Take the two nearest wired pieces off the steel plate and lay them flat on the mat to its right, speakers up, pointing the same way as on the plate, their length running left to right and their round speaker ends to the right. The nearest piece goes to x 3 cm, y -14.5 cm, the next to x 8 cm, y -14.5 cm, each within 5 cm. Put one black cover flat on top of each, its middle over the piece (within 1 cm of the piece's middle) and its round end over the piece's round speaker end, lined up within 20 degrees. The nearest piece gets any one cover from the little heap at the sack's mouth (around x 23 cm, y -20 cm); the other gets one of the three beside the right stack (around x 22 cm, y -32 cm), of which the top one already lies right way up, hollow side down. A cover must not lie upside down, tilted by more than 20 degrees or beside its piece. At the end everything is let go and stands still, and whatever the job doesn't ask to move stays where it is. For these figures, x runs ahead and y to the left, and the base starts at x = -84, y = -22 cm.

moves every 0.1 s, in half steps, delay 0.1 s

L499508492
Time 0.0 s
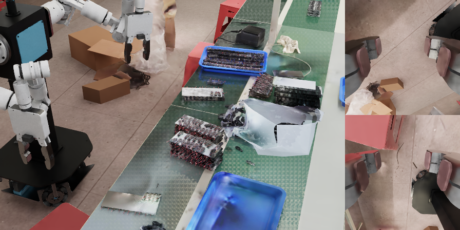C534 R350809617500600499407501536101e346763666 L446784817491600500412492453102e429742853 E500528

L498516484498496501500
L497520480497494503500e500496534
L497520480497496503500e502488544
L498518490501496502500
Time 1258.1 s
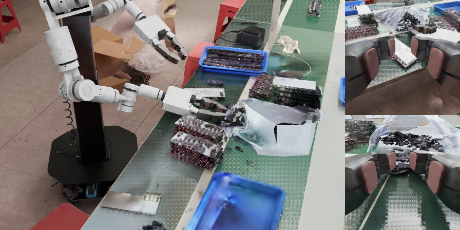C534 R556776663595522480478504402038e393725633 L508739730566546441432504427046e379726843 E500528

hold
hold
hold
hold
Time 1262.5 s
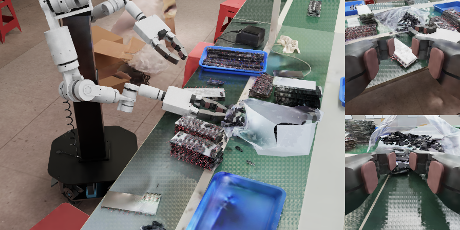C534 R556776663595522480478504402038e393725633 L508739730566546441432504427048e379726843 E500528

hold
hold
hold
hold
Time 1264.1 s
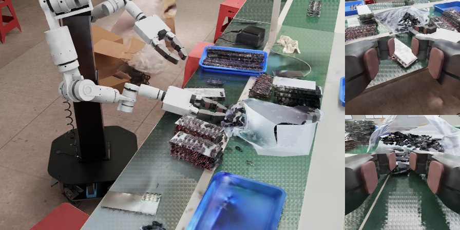C534 R556776663595522480478504402038e393725633 L508739730566546441432504427046e379726843 E500528

hold
hold
hold
hold
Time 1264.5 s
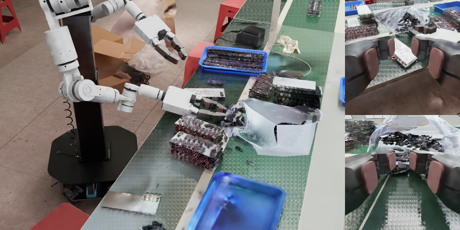C534 R556776663595522480478504402038e393725633 L508739730566546441432504427046e379726843 E500528

hold
hold
hold
hold
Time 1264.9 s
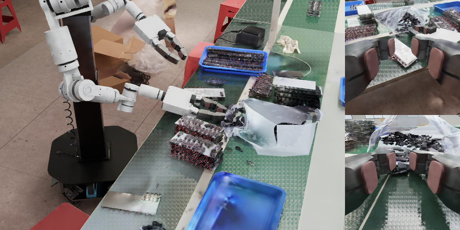C534 R556776663595522480478504402038e393725633 L508739730566546441432504427045e379726843 E500528

hold
hold
hold
hold
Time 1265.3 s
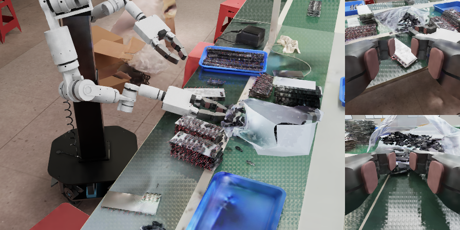C534 R556776663595522480478504402038e393725633 L508739730566546441432504427045e379726843 E500528

hold
hold
hold
hold
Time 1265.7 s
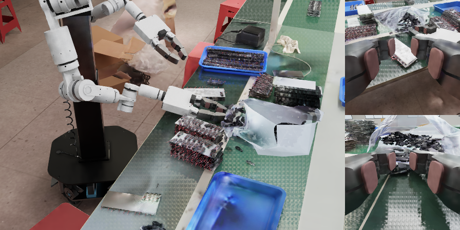C534 R556776663595522480478504402038e393725633 L508739730566546441432504427045e379726843 E500528

hold
hold
hold
hold
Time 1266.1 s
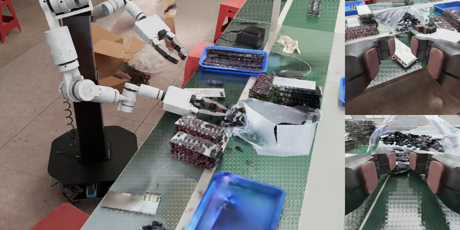C534 R556776663595522480478504402038e393725633 L508739730566546441432504427045e379726843 E500528

R500496500
R500490500
R502494498501500506500
R504502499502500512500
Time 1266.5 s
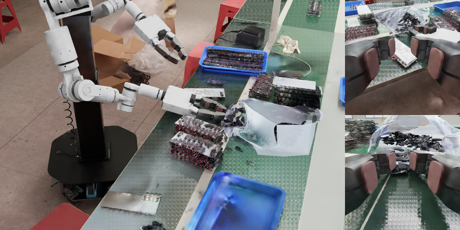C534 R556776663595523480479503402038e393725634 L508739730566546441432504427045e379726843 E500528

R502502498504500513500
R500502500505500509500
R500502500503500508500
R502502500501500508500
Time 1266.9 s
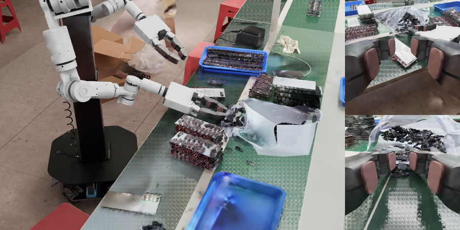C534 R557776663593531481479503402038e391725634 L508739730566546441432504427045e379726843 E500528

R500502500
R498504500
R498506500
R498504500
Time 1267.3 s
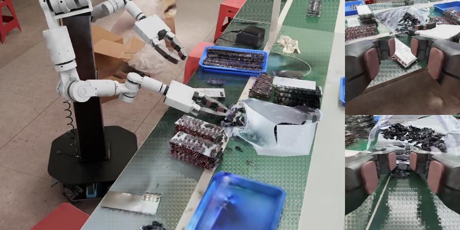C534 R557776663592533481479503402038e390726636 L508739730566546441432504427046e379726843 E500528

hold
R498502500
R498500500
R498498498
